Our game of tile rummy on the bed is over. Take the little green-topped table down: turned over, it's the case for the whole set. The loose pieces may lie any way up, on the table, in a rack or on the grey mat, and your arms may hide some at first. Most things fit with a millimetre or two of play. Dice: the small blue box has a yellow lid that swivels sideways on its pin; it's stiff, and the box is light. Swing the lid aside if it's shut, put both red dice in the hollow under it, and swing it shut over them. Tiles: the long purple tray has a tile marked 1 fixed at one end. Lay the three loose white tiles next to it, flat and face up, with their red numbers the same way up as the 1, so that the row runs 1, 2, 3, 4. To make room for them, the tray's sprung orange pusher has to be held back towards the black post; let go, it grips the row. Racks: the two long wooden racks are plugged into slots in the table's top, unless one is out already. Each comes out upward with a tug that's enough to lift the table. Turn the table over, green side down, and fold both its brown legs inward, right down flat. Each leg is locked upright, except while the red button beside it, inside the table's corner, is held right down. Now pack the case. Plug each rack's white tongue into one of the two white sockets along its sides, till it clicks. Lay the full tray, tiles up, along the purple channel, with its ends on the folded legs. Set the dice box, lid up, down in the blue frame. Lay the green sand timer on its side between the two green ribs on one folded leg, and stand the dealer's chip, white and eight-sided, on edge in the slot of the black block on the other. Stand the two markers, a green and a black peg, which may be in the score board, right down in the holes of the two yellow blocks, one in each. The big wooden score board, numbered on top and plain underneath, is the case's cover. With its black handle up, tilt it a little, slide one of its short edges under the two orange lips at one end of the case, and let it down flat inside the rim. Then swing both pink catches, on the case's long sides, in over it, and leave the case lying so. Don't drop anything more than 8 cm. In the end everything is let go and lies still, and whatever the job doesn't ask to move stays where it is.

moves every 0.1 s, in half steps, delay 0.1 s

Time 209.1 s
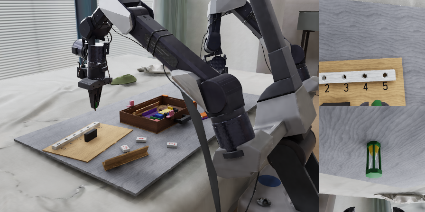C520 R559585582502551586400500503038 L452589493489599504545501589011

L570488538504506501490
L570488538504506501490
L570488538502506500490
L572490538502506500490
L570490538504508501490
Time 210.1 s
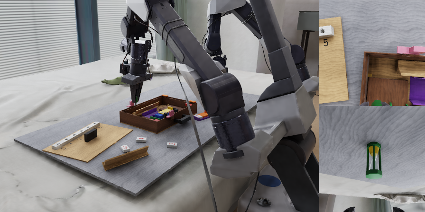C520 R559586581502550586400500503038 L484588506489599505552501585011

L572494536502508498490
L574496535502506498490
L577498533502506498490
L575496533502508498490
L575498533500508500490
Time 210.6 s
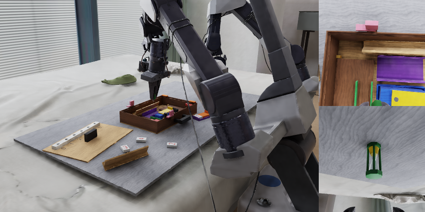C520 R559586581502550586400500503038 L500587513489599507555500584011

L575502533500508500490
L574504535502508498490
L552520524502506498490
L530532515
L515534507
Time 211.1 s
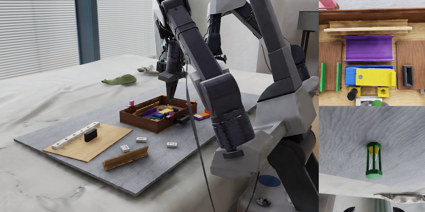C520 R559586581502550586400500503038 L514590519490599508559500581011

L513530505500502500490
L509524506
L507518506
L505512503
L505510503
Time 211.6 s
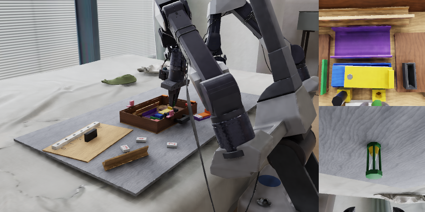C520 R559586581502550586400500503038 L516597520490599507559500581011

L503510505
L501512504
L502512502
L502506502
L503500503
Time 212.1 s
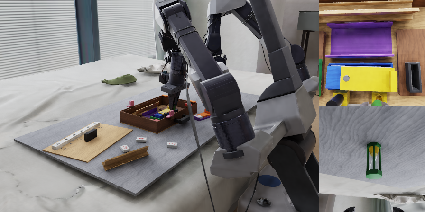C520 R559586581502550586400500503038 L516600520489599507559500581011

L503498505
L503496505
L503496505
L503496505
L503496505
L503496505
L501496504
L503496505
L501496504
L502496502
L503498503
L501496504
L501498506
L501500506
L503504505
L501504504
L502508502
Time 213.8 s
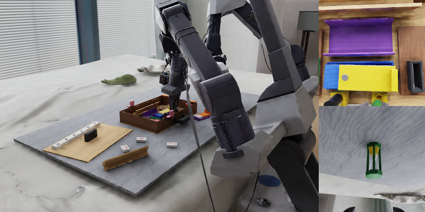C520 R559586581502550586400500503038 L516601520489599507559501580011

L500510500
L502508500
L502508498
L503510497
L500514498
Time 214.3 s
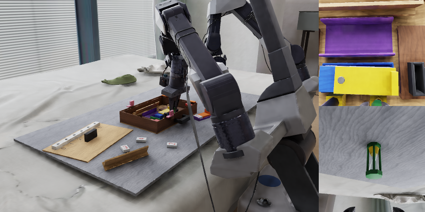C520 R559586581502550586400500503038 L516603520489599508559500581011

L498514500
L498510500
hold
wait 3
R500528508 L500500500
R500556518 L500498500
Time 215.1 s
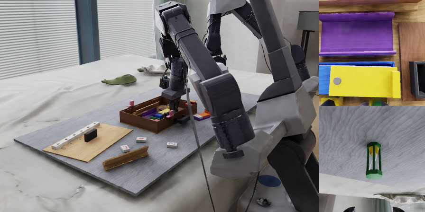C520 R559586581501551586400500502038 L516605520490599508559499581011

R508548518
R510536519500502498500 L500500500500500502514
R504534519 L500500500500500502509
R504526517 L502500500500500500506
R507518514 L502496502
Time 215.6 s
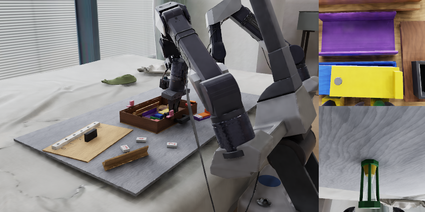C520 R558596585500550586400499501038 L516605520489599508559500580020

R505508507500500498462 L502486500
R503502505500500500462 L504476501
R503502503500500500477 L506454499
R503502503500502500480 L508434500
R502480502500502498480 L501418488509488496500
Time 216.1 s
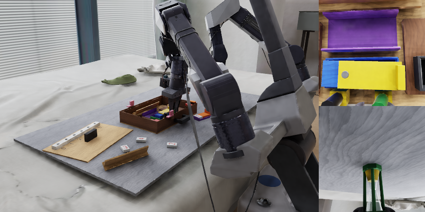C520 R559597586500550587400499501021 L517602518490599505559502580020

R502460502498500498480 L491412476516476493500
R497452493497504514490 L482438451516472491500
R494452482494510527490 L474466441516472491500
R494464478493508523490 L472482441511476494500
R496476471493508523490 L472486439511478494500
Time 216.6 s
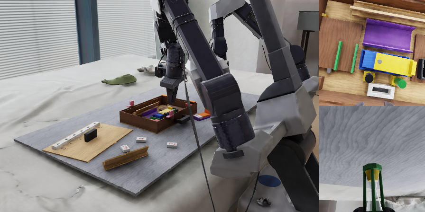C520 R561590584501552585400493505021 L514591508494599513542491590020

R500488461493510525490 L474486439514476493500
R500494461493506521490 L474486439511476494500
R500496461493506521490 L474486441511476494500
R503498458493508523490 L473488437512474492500
R503500460494506519490 L474488441511476494500
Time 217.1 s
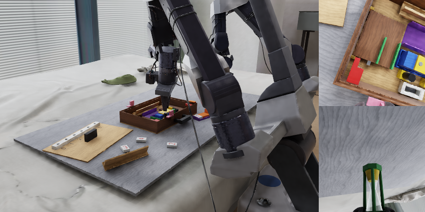C520 R562587575496556583405471515021 L508591493497598520523481595020

R502502462492508519490 L474488441511476494500
R502502462491510521490 L473488437514474493500
R499500465492508519490 L472490439511476494500
R501500467492506519490 L472490439511476496500
R501500469491510521490 L472490439511474494500
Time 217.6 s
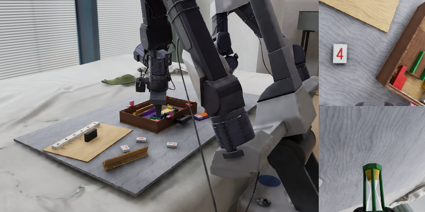C520 R563588567492560579414455525021 L502590477499596528502472596020

R502500472492510519490 L474492439510476494500
R502500474492508519490 L472492441511476496500
R500500473491510523490 L471492434511474494500
R499500475491510521490 L473494437509476496500
R497500477490510518490 L470494438509474496500
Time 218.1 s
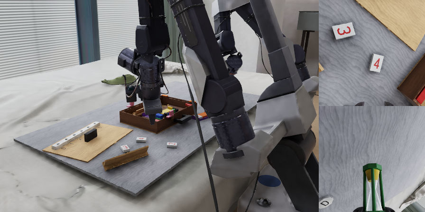C520 R563588560488564576427442537021 L497590462500593536480465591020

R495500476490512518490 L471494434511474494500
R494500478490510518490 L473496437507476495500
R490500479490510518490 L473498435507474495500
R486500479489514522490 L474498433510472494500
R488500481489512520490 L475500435508474493500
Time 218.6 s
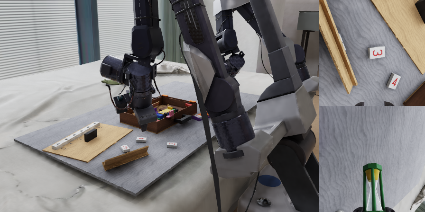C520 R563588555484568572441435548021 L491588447497589545461458582020

R481498475487514522490 L476518442508474493500
R477498473484516525490 L477536444510470490500
R480498479488510518490 L490534459506478491500
R476498478488514520490 L500520480499490494500
R467496472484520525490
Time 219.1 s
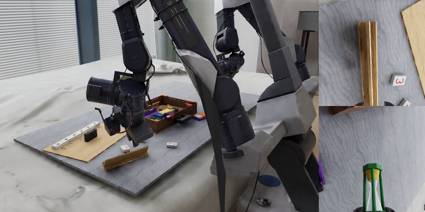C520 R559589550480572567459432561021 L486594435493587549442456569020

R457496464482520527490
R453498463482520527490 L499496504
R449500460480520526490 L499496504
R447502460480520526490 L499498504
R442500457480522524490
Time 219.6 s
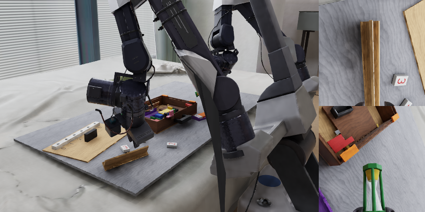C520 R549588542475576559487437576021 L486594435493587549442457569020

R439500452478522524490
R437500450479520522490
R439502450482520519490
R457502464487512512490
R457504464487512512490
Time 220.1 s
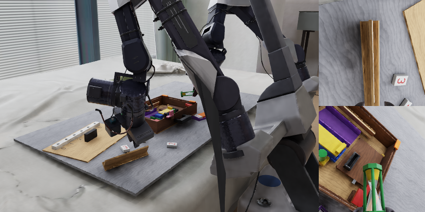C520 R535588531470580551513451586021 L486594435493587549442457569020

R450502458484518515490
R453500463486514515490
R456502460485512511490
R449502454483516513490
R448500456485514513490
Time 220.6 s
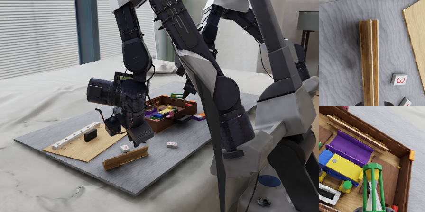C520 R524588522467583545530464588021 L486594435493587549442456569020

R452504455485514511490
R449504452483516511490
R449504452485514511490
R449510450483514511490
R449514450483516511490
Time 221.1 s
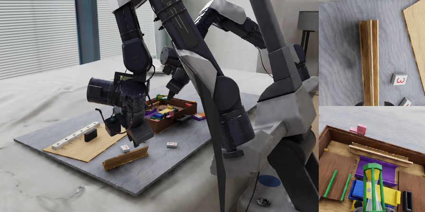C520 R511587511463585538545480587021 L486594435493587549442456569020

R456514458486514509490
R476530470486512507490
R490540481489510506490
R493538492491510504490
R493530496491510504490
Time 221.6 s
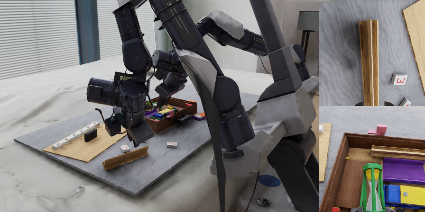C520 R504592502460586531555495583021 L486594435493587549442456569020

R493526503493508503490
R495520503496506501490
R497518503
R497518503
R497516505
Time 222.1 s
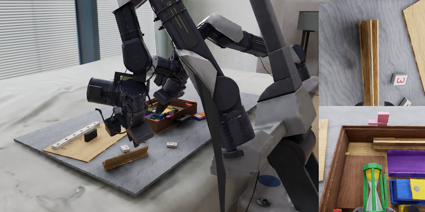C520 R503597501460587529559500581021 L486594435493587549442456569020

R499518506
R501514506
R501508506
R499502506
R497498505
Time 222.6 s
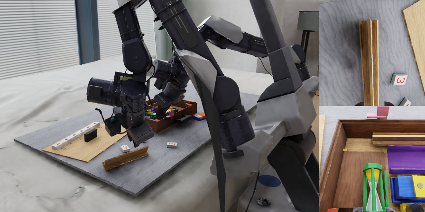C520 R503600502460587530560500580021 L486594435493587549442456569020

R497498505
R495498505
R497500505
R497500505
R497500505
R497500505
R497500505
R497500505
R497500505
R497500505
R496502507
R495504511
R496506509
R499508506
R499510504
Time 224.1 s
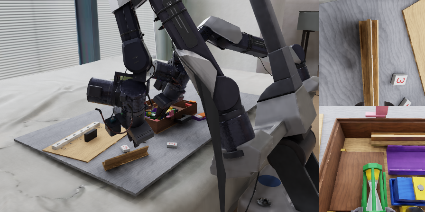C520 R503601502460587530560500580022 L486594435493587549442456569020

R499514504
R499510504
R499512504
R500516502
R501514504
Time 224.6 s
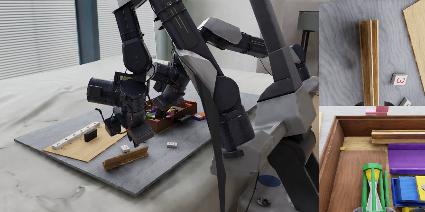C520 R502603502460587530560501580022 L486594435493587549442456569020

R501510504
R502508502
R502508502
R502508502
R502508502
R502508500
R502508500
R502508500
R502508500
R504508501
R502508500
R502506500
R502508500
R502490500
R502472500
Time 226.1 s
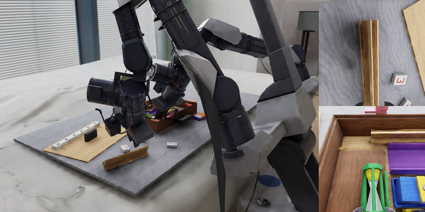C520 R502603503460586530560500580022 L486594435493587549442456569020

R500456500
R496446501
R492456498
R492472498
R496486499
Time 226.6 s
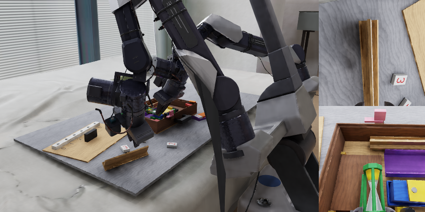C520 R503598503461587530559499581022 L486594435493587549442456569020

R498490500
R496490499
R496492499
R496492499
R498492500
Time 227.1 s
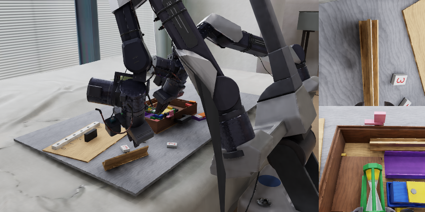C520 R503597503461587530559499580022 L486594435493587549442456569020

R498490500
R498492500
R498492500
R498492500
R498494500
R498494500
R498492500
R498500500
R498508498
R498514498499502504490
R500518498
R500512500
R498506502
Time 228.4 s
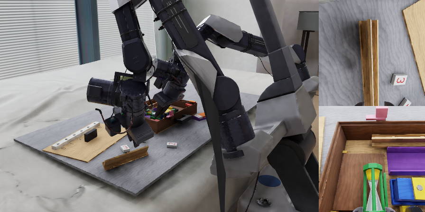C520 R503599502460587529560501580022 L486594435493587549442456569020

R497508503
R497512503
R499512504
R501512504
R500512502
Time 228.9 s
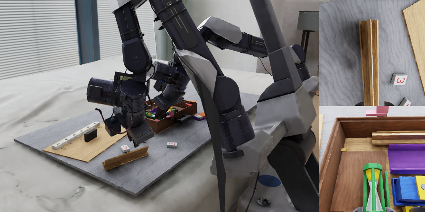C520 R502602502459586529560501580022 L486594435493587549442456569020

R500510502
R500506502
R500504502
hold
hold
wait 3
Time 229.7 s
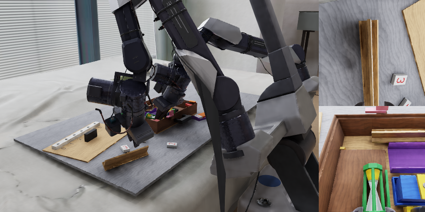C520 R502603502459586530560501580022 L486594435493587549442456569020

R500502502498500500514 L486526499
R500502500498500500509 L472552498
R504490499500500500506 L484558501
R505476497 L495548503
R510454492 L503530505
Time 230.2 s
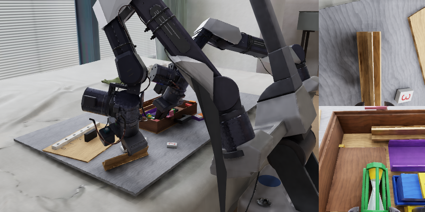C520 R503604502460587529560501580030 L482601435492587549443455569020

R513434488 L503518503
R513414495503506505512 L502510500500500498481
R515408507505514507512 L502506498500500498481
R510414510505516507508 L502502498500500500492
R528442522505518507500
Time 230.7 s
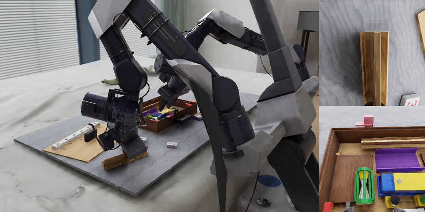C520 R508592503463586534565498576041 L482604436492587549443456569004

R546468534507520508500
R562482546510518502500
R557478547509518504500
R555476547507520508500
R556478545507520506500
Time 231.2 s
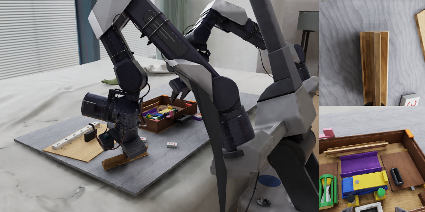C520 R520588513467582546578495563042 L482604436492587549443455569004

R556480545507520506500
R558482545509518506500
R560484546509518504500
R558484545509518504500 L502488500
R555484547509518504500 L502474500
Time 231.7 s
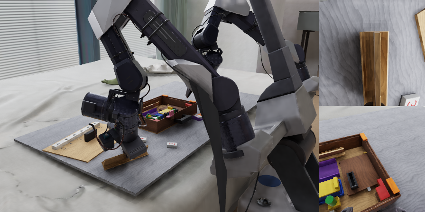C520 R535587524474578557588495546042 L482604436492587550443456569004

R557486547509518504500 L498464500
R557486547509518504500 L490444500498500502498
R557488549509518504500 L487428501496500501498
R557488549509520504500 L483418502495498503498
R557488549509520504500 L485418505495498503498
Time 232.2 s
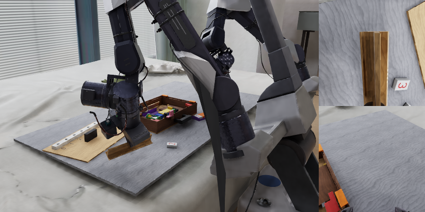C520 R550587535483573566595495529042 L484594436497588547439461569004

R557490549508518502500 L489418504494500501498
R557490549507518504500 L491418504494500501498
R557490549509520504500 L506436520492498498498
R557490549509520504500 L523454536489496495498
R557492549508518502500 L538460549489500494498
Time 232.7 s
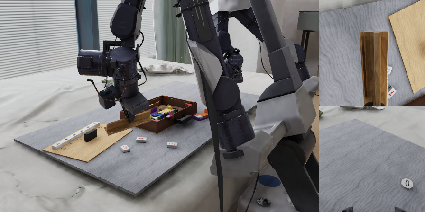C520 R565586547494568573599496511042 L485578437501591541435469569004

R555502547507520504500 L545472555491502494498
R552512544509522506500 L548484560493502492498
R550516542509520504500 L550492560494504490498
R531538525507516504500 L548494562492504490498
R512562511506514501500 L543494567492502490498
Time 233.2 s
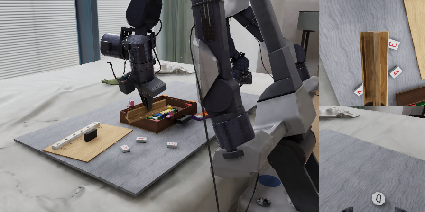C520 R579589557507563577600499493042 L497575449508595530429484569004

R503574505506512501500 L540492570492502488498
R501546504506506501500 L535494573491502486498
R498516502 L529498576489502485498
R494500499 L525500575489502485498
R492496498 L523500575489500485498
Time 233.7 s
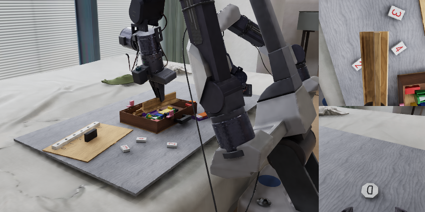C520 R581600559513561578599498485042 L505574465518596521426499567003

R490496498 L520500576488500487498
R490496498 L518502576490500488498
R490496498 L518502576490500488498
R490496498 L518502576490498490498
R492496498 L518502576492500490498
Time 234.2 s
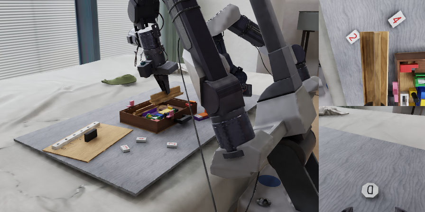C520 R581600559513561578599499485042 L509573482528595512425514564003

R494496499 L519502574492500490498
R494496499 L518502576492498490498
R496496499 L518502576492500490498
R496498499 L519508574492500490498
R496498499 L519514574492498490498
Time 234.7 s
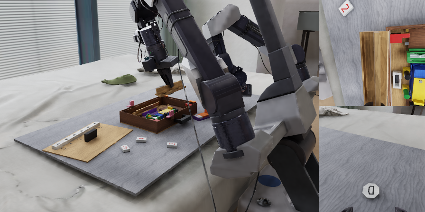C520 R581600559513561578599499485042 L513573500535593506425525561003

R496498499 L520516570492498490498
R494498499 L516542550492498490498
R496498499 L512566531492498490498
R496498499 L509572516490498492498
R496498499 L500566508491498494498
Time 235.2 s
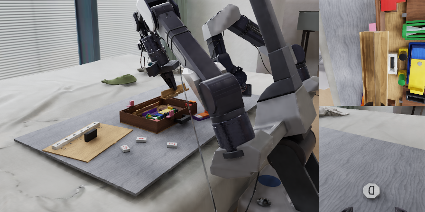C520 R581600559512561578599499485042 L517582512543590500426535558003

R496498499 L499556504495498495498
L496544499497498497498
R496498499 L496534501
L498526502498498498498
L498520502
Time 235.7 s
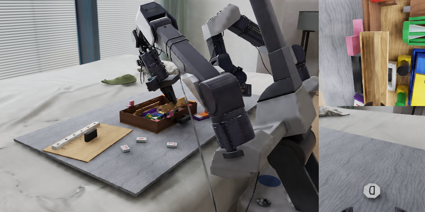C520 R581600559512561579599499485042 L517593513546589497427540555003

L496518501
L495514503
L497512503
L498512502
L498514502
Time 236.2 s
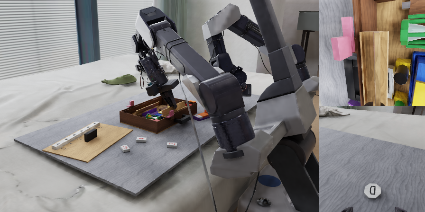C520 R580600559512561579599500485042 L517597513546589497427540555003

L496508501
hold
hold
hold
L498498502
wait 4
L498500500
L497502497
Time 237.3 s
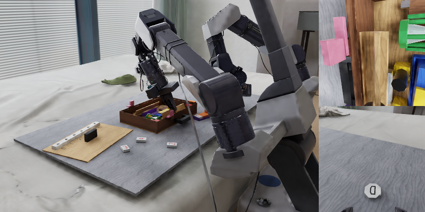C520 R580600559512561579599500485042 L517599513547588497427541555003

L497504497
L498504498
L500508500
L500512500
L498510500
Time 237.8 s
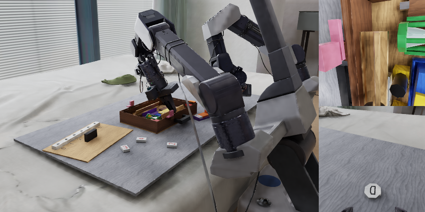C520 R580600559512561579599500485042 L516601513546589497427540555003

L498510498
L501514496
L501510496
L500514498
L500518498
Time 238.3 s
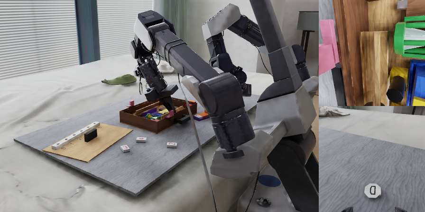C520 R580600559512561579599500485042 L516602513547588498427540555003

L500518498
L500514498
L501508496
L501510496
L500508498
L500508498
L501510496
L501510496
L501508496
L501508496
L501510496
L500508498
L501508496
L501510496
L499514496
L499516494
L500520492
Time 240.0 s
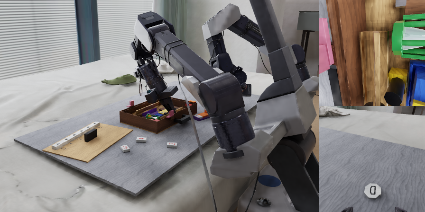C520 R580600559512561579599500485042 L516603513547588498427540555004

L498524491
L498524491
L498524491
L499518494
L501512496
L501512496
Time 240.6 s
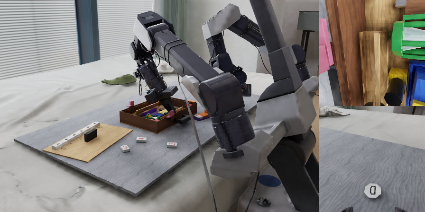C520 R580600559512561579599500485042 L516603513547588499427540555004

L499512496
L501512496
L501512496
L501512496
L499512496
L499512496
L501512496
L501512496
L499512496
L499512496
L501512496
L501512496
R503510523500502500500 L498506498
R507522544500504500500 L498498500
